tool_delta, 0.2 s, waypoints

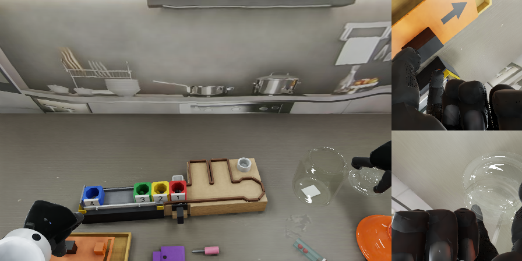R 475 596 473, 0 100 0, 18 0 -98, 56, tips -33 -117 180, -34 -193 180, -13 -137 112, 2 -131 102, 13 -132 90. L -274 594 294, 1 100 6, -5 -6 100, 32, tips -2 130 184, -4 177 182, 2 139 117, 13 138 107, 27 128 86. Camera 682, 1 68 73, 100 -1 0

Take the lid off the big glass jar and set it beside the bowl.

R503499518501500500455t500500500i500500500 L500500500500500500502t500500500i500499500
